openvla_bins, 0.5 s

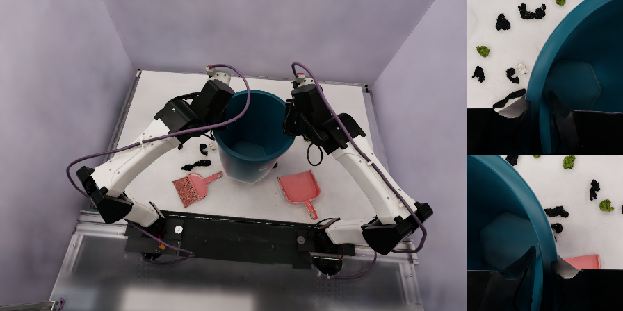R 169 -101 790, -14 -36 92, 99 -2 14, 11. L -43 -118 782, 20 -38 90, 98 16 -15, 11. Camera 947, 1 -46 -89

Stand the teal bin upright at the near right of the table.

128 130 128 126 129 125 0 129 128 127 127 129 128 170
